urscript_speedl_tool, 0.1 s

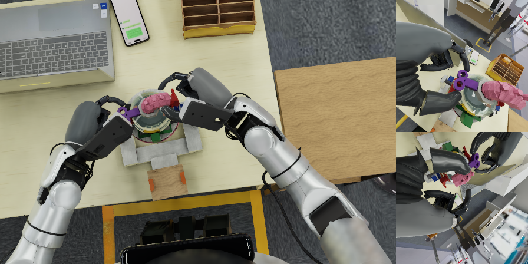R -67 909 259, -96 26 -9, -10 -4 99, 36, tips 70 89 123, 67 125 144, 46 91 76, 21 106 83, 1 113 79. L -160 976 236, 73 62 28, 33 2 -94, 43, tips 60 -100 109, 58 -145 126, 32 -104 59, 13 -114 66, -8 -116 61. Camera 1233, 0 98 20, 100 0 0

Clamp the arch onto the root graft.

speedl(in_tool([0.000, 0.000, 0.000, 0.00, 0.00, 0.00]), a=5) # right
rq_move(151) # right
set_thumb([0.000, 0.000, 0.000]) # right
set_index([0.000, 0.000, 0.000]) # right
set_middle([0.000, 0.000, 0.000]) # right
set_ring([0.000, 0.000, 0.000]) # right
set_little([0.000, 0.000, 0.000]) # right
speedl(in_tool([-0.014, 0.006, -0.040, 0.00, 0.00, 0.00]), a=5) # left
rq_move(144) # left
set_thumb([0.000, 0.000, 0.000]) # left
set_index([0.000, 0.000, 0.000]) # left
set_middle([0.000, 0.000, 0.000]) # left
set_ring([0.000, 0.000, 0.000]) # left
set_little([0.000, 0.000, 0.000]) # left
